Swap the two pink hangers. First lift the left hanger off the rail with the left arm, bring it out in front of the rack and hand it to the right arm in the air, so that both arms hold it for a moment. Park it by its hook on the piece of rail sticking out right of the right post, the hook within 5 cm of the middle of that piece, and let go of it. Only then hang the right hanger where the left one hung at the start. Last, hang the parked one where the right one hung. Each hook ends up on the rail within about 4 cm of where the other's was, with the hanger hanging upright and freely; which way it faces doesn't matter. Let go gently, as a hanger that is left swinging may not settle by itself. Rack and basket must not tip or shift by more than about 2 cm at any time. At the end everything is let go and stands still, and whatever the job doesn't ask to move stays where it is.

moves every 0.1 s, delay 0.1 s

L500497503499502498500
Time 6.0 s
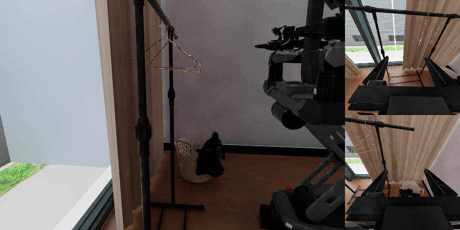C514 R628476589403502522522490597093 L596477425403502523523498597093

L499493506497503497500
L497486512495507494495
L494482516493509492495
L490479522492511490493
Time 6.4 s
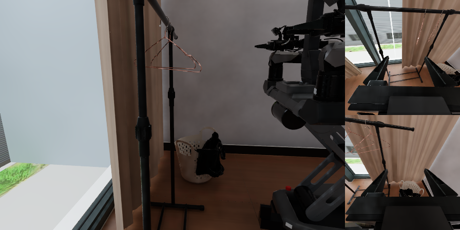C514 R628476589403502522522490597093 L595474428405508529529501596090

L487480524491512488495
L481482523492511486493
L478484526493513486495
L474487528494514486493
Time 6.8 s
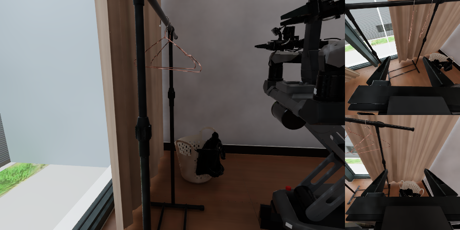C514 R628476589403502522522490597093 L590466438415527546549505587080

L471490527495513486495
L477495514497506490500
L477498516498508490495
L474498519499510489495
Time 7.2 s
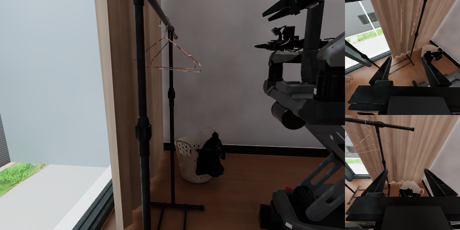C514 R628476589403502522522490597093 L583463446426539555560502580075

L474497516499507491500
L472503515499507491494
L470504518501510490495
L470504515501508490500
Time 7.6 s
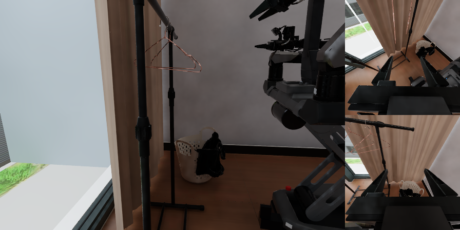C514 R628476589403502522522490597093 L573462453440547565571493570067

L468508514501507490495
L467510515502509490495
L467511514502508491500
L466516512503507490494
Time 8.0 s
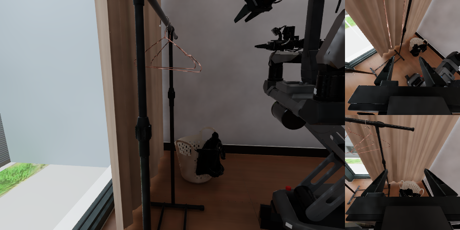C514 R628476589403502522522490597093 L562464459454551573577483561062

L466518512504508490494
L466520510504507490500
L466523508505506490495
L466525508505507490495
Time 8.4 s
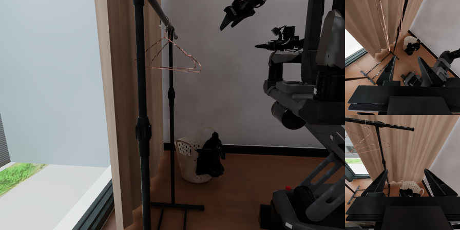C514 R628476589403502522522490597093 L551469463468550581581470551055

L466527507505507490500
L467529505507506490494
L469532503507505490495
L472532502506504491500
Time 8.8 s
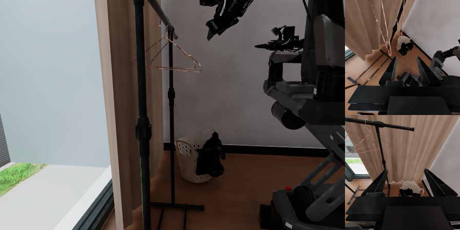C514 R628476589403502522522490597093 L541477465480546587581458541048

L480523502504502494500
L485519501504501496495
L487516500504502497495
L487515499504502497500
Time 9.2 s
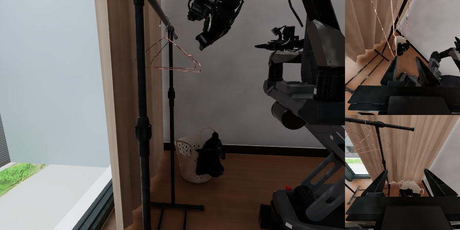C514 R628476589403502522522490597093 L534485466487540591579449534043

L489515499503501497500
L491512500503501497500
L493509500502501498500
L493507500502501499500
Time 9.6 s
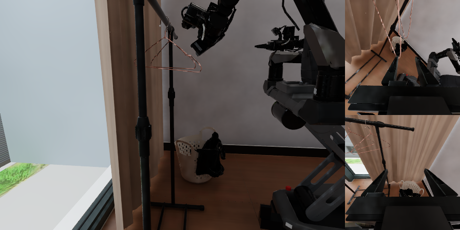C514 R628476589403502522522490597093 L531490465490537592577445531043

L494507500
L494507500502500499500
L494507500502501499500
L495504500
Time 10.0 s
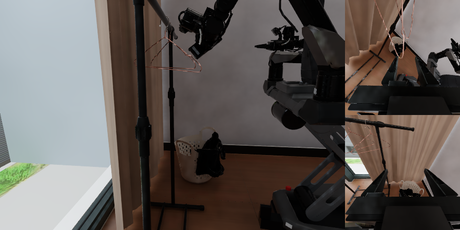C514 R628476589403502522522490597093 L529492465491535593577443529043

L497502500
hold
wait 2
L498501504
L498502508
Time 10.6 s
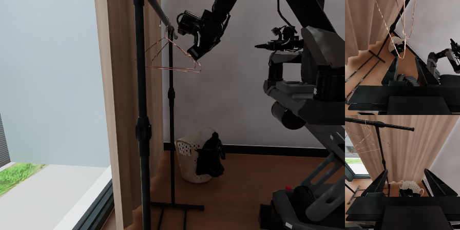C514 R628476589403502522522490597093 L528493465491535593577443528043

L498507517500500500492
L499509523500501500492
L501509521500501500495
L501508517500501499493
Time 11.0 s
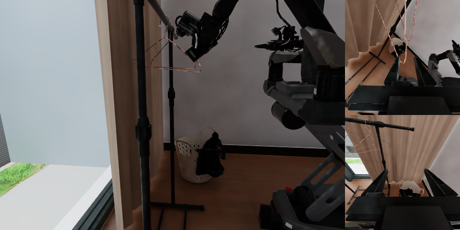C514 R628476589403502522522490597093 L527495472491534594577443528035

L500507514499501500493
L500506514
L500505512
L500505510
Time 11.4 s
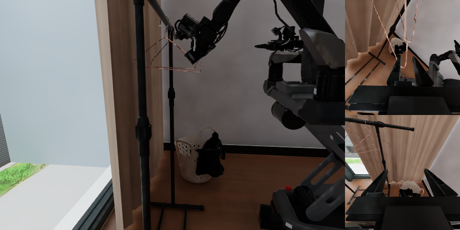C514 R628476589403502522522490597093 L527496475491535593577443528028

L500504507
L500504508
L500504508
L501504509
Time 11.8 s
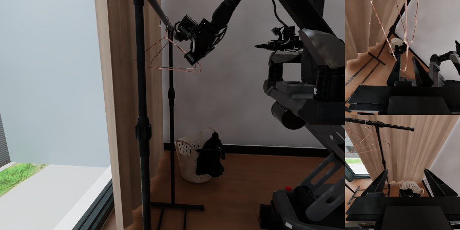C514 R628476589403502522522490597093 L526497478491535593578443528028

L501504506500500499472
L501502503500500499472
L500502501500500499486
L501501501
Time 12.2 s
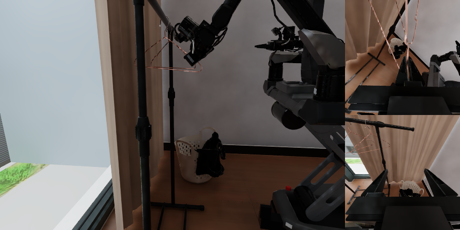C514 R628476589403502522522490597093 L526498480491534594577443528004

hold
hold
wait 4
R498492499498498500500 L502497503500498500497
R496484497495496500500 L504494504500496500497
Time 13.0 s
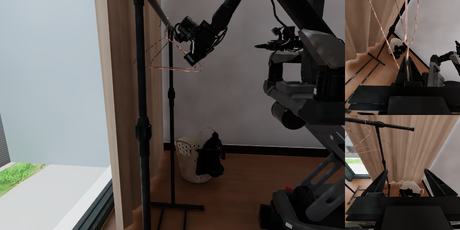C514 R628476589402502522522491597093 L526498480491534594577443528004

R490473494492493500493 L507490505500495500497
R485468494491491500493 L508485505500494501497
R486472494492492499500 L506485505500494501497
R483475491492491498494 L506483503500496502497
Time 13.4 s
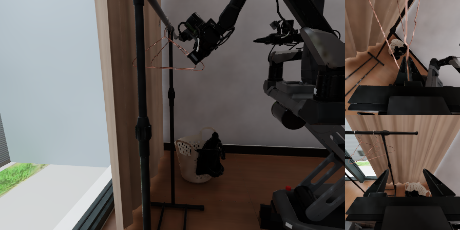C514 R625466587401502513513501599087 L528496482485535592573441534004

R479473492491492498494 L506481502500498503497
R478473490492491498500 L506480501501498503497
R475476487492491497494 L506480500501499503497
R473477486492492497494 L506481498500500503497
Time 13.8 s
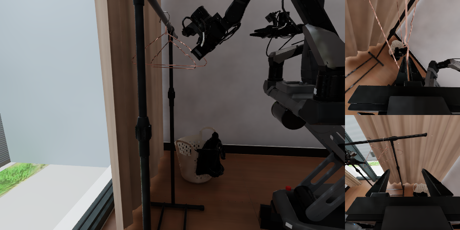C514 R618454583400504499500514599079 L531491482481535592572441537004

R471478486492493497500 L506482496
R470480484492493497494 L508483495501500503497
R470483479492492497494 L510485493501500503497
R470484472493489496500 L511486493
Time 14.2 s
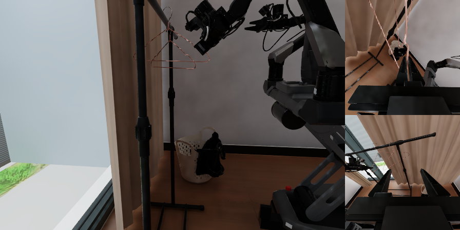C514 R609446578400505492493524597072 L534487482481535592572441537004

R479491484496494497500 L507489495
R479492483496495497495 L513490491
R477491478494494497495 L520492487
R472488471494493497500 L525491484
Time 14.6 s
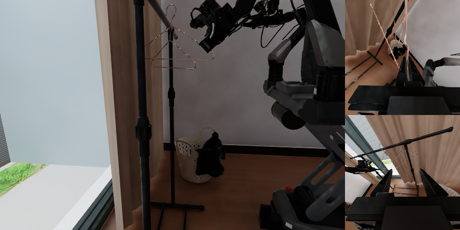C514 R600441570402507481484534593066 L540486479482536592571440537004

R480494480496495498500 L516490489501500503497
R481497477496495497495 L520488493501499503497
R480497473495495497495 L527487496501497503497
R476495467495493497500 L535485496501496502497
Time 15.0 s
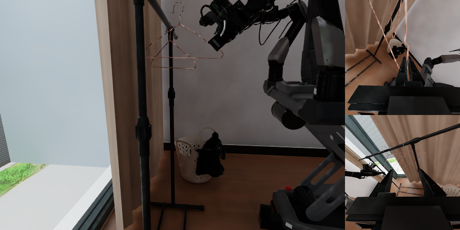C514 R594439562404508475480540590063 L547484476480535592571440538004

R482499477497495497500 L525486498501498503497
R484500476497496497495 L524485504501497504497
R483499469495495498495 L526483509501495504497
R481499463495494497500 L536482512501496503497
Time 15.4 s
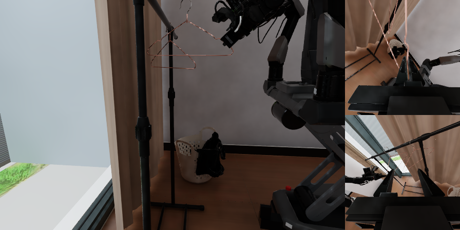C514 R587436551406509467475547585058 L558481476473535590567440544004

R486503474498496497500 L525483508501498504497
R487503473497496497500 L524483509501498504497
R487502468496495497500 L526483511501495503497
R486503461496494497500 L535480515501495504497
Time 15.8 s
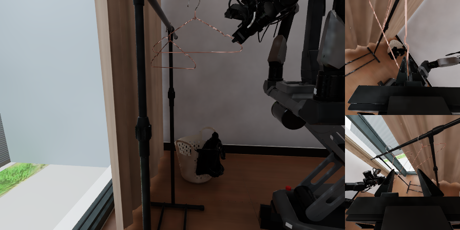C514 R582437542408510462472551581057 L566478479468536588564440548004

R490505473497496498500 L525483510501498504497
R491507472497496498492 L526482510502499504497
R492507468497496497492 L527483510501495502497
R491508460497495496495 L536481514502496503497
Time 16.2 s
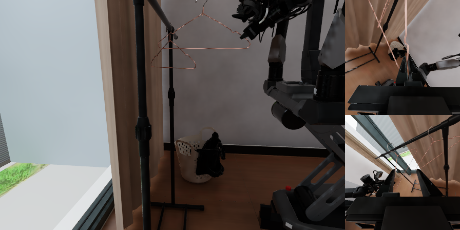C514 R579438529411511455469557576050 L577474484459537584560442555004

R493507472498496497500 L526483511502499503497
R495508472498497498500 L523486509502500502497
R497509467496496498500 L520488508501497501497
R497509461496495497500 L524484511502498502497
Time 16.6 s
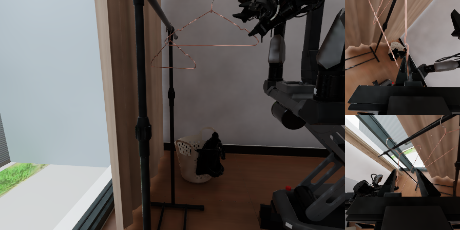C514 R577439518414511450467562571050 L586471487454537581557443559004

R497511472499497497500 L518485509502499502497
R498508477499497498493 L512489506
R500507479498497498493 L506492503
R500506479498498499500 L504493502
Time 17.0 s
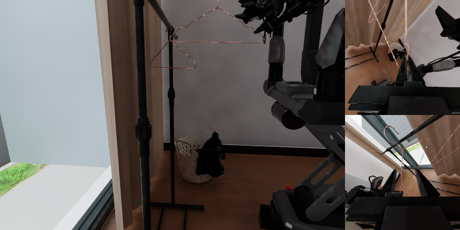C514 R577442509416512447466564569045 L591468490453536580557443559004

R500506482499498499500 L503493501
R500505486 L502493501502499501497
R501503489499499499500 L502494501
R501503490 L502494501
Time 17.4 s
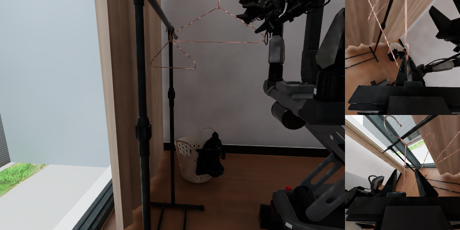C514 R577444504418513445465566567043 L592468490452536580557443560004

R500502491499499499500 L501494501
R500503490 L501494501
R500502491499499499500 L501493501
R501503493 L501494501
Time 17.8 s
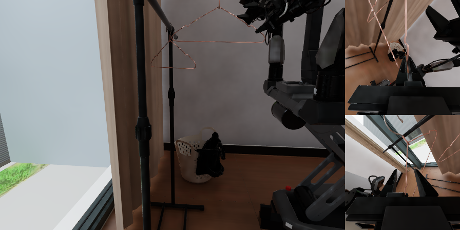C514 R577445501418513444465567566043 L592468490452536580557443559004

R500501496 L500494500
R500500498 L500494500
L500495500
L499495500
L499495500
L499495500
L500495500
L500495500
L499495500
L499495500
L499496500
L500496500
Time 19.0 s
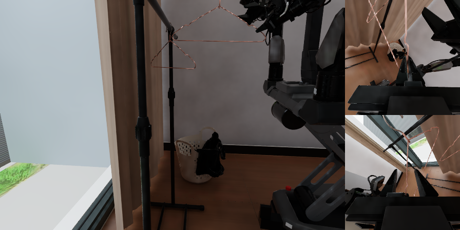C514 R577445500419513444465567566043 L593467490452536580557443559004

L500496500
L499496500
L499497500
L500497500
L500497500
L499497500
L499497500
L500497500
L500497500
R497501498 L499497500
R494502495 L499497500
R485504491500499500491 L499497500
R481506488500499499492 L500497500
R482507491500500499495 L500497500
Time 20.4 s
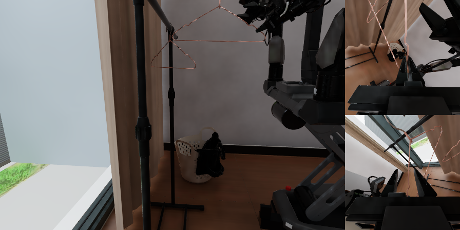C514 R574445496419512443464568564036 L593467490452535580557443559004

R485507493501500499493 L500497500
R487506494501500499493 L500497500
R488504494 L500497500
R490505495 L499497500
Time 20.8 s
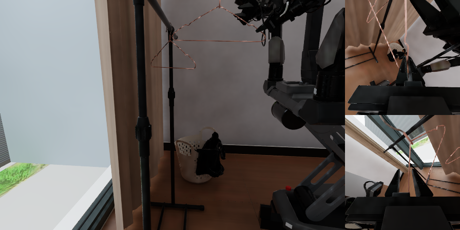C514 R570446493419512443465568564029 L593467490452535580557443559004

R491505496 L499497500
R492505498 L500498500
R493504498 L500498500
R492504498 L500498500
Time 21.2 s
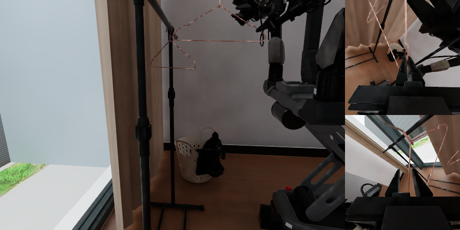C514 R567447492419513443465568564029 L593467490452535580557443559004

R493504497 L500498500
R495504499500500499472 L500498500
R497503500500500499472 L500497500
R499501501500500500485 L500498500
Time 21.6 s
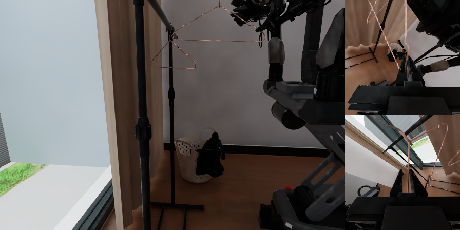C514 R565448491419513443466568565010 L592467490452535580557443559004

hold
hold
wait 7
L500500500500500500525
L500500500500500500525
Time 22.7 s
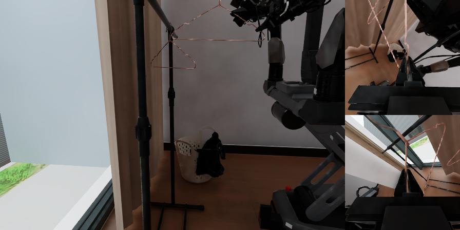C514 R564448491419513443466569564004 L592466490452535580557443559007

L500500500500500500518
hold
hold
hold
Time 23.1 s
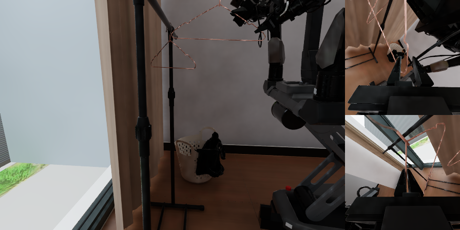C514 R564448491419513443466569564004 L592466490452535581557443559028

hold
L502498495
L505496490
R501499505 L509491479500499501511
R502498511 L512487470499499501511
R503497509 L509488478501500501507
